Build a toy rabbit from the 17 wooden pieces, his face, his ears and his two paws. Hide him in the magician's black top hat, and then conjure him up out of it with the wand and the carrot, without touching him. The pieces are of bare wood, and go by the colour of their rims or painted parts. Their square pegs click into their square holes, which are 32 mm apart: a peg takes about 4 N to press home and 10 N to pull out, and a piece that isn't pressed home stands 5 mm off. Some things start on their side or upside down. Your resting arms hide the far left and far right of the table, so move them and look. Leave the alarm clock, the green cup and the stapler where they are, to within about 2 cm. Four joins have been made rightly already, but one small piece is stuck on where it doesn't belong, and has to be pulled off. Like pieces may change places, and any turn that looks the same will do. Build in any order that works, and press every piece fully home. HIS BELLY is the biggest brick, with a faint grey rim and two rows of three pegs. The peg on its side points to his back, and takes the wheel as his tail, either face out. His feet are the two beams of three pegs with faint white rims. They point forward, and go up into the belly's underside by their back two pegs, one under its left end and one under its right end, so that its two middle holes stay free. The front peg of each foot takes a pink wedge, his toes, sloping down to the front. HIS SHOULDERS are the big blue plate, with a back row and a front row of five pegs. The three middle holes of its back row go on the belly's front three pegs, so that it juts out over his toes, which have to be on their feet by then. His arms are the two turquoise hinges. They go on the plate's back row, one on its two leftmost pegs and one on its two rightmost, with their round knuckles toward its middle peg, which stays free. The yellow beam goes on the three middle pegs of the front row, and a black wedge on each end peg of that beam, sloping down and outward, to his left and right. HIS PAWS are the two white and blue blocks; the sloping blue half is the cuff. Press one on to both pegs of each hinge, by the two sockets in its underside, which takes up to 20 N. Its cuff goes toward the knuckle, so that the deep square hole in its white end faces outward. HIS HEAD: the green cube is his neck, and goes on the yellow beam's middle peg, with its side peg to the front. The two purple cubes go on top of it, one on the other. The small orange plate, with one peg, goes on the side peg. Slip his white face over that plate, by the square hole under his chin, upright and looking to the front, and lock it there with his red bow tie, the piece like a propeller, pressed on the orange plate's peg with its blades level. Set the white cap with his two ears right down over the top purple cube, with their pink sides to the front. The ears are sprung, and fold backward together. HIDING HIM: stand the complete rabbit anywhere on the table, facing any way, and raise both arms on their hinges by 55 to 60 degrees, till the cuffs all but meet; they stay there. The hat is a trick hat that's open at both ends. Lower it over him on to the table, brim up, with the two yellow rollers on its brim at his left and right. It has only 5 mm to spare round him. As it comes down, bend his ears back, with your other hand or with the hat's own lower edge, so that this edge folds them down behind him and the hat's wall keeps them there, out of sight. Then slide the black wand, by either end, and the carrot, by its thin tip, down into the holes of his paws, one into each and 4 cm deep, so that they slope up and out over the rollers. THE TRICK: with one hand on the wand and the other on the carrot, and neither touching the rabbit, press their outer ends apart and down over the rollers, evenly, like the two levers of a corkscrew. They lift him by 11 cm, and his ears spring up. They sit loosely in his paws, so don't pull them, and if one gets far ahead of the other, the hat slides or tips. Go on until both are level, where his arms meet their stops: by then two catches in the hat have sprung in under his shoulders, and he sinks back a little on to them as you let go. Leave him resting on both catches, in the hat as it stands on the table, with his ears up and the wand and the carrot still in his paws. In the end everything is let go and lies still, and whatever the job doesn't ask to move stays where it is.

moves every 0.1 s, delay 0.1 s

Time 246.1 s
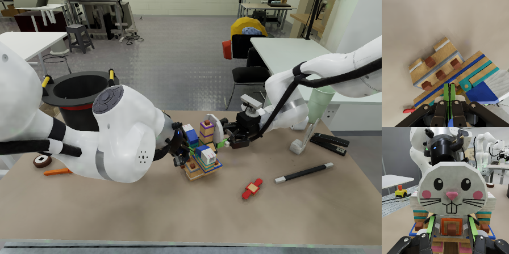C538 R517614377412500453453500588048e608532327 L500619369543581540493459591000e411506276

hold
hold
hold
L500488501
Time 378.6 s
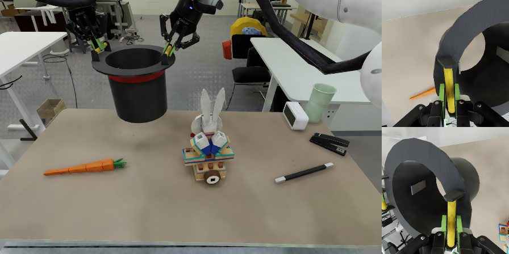C538 R483553416450587504586550493012e577524314 L430553421525597498596475492012e395516309

R528468494500496500490 L527469485499496500490
R530470493499496500490 L529471484499496500490
R533474492499496500490 L532474483499496500490
R533475492499496500490 L532475484500496500490
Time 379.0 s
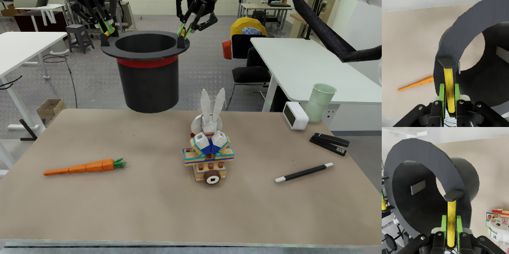C538 R496541413451587501587549499012e582521313 L443540415526597500597474498012e398515307

R531479492500496501490 L530479484500496500490
R528482493500496501490 L528483485500497500490
R522488494 L521488489500498500490
R522488494499498500490 L522489489499498500490
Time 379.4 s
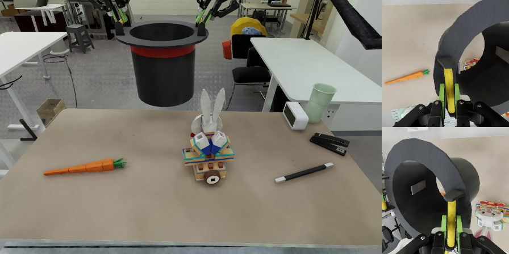C538 R508533410450586498586550503012e587518310 L455533409526596502596474503012e402515306

R525487493499497500490 L525487487499497501490
R525487494 L524488488499497501490
R525487493500498500490 L524489488500498500490
R525489493500498500490 L524489487500497500490
